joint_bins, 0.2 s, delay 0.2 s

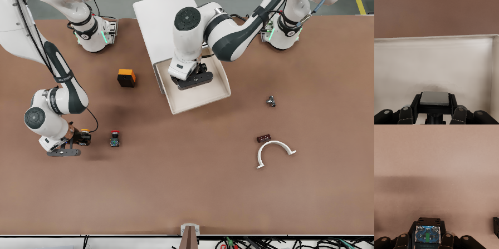R joints 0 31 4 -115 -2 144 4, 595 -493 46, -3 0 -100, 2 -100 0, 37. L joints -33 24 -22 -93 8 114 -75, 405 7 262, -4 0 -100, 30 -95 -1, 47. Camera 877 14 1062, -34 -2 -94, 0 100 -2

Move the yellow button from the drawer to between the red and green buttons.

128 130 128 128 128 130 128 22 128 129 128 129 127 128 129 23
